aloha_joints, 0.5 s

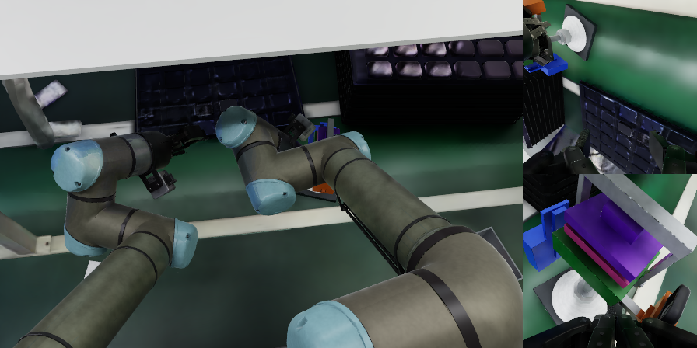R joints 102 -74 112 -124 -125 -110, 496 -168 122, 6 -57 -82, -83 -48 28, 0. L joints 68 -86 128 -176 -106 -43, 548 103 217, 50 -50 -71, -8 79 -61, 65. Camera 72 2 1024, 43 -5 -90, -11 -99 0
[1.179, -1.494, 2.239, -3.072, -1.851, -0.746, 0.74, 1.785, -1.296, 1.960, -2.163, -2.174, -1.927, 0.00]

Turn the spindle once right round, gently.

[1.179, -1.494, 2.239, -3.072, -1.851, -0.746, 0.74, 1.769, -1.351, 2.094, -2.404, -2.176, -2.215, 0.00]
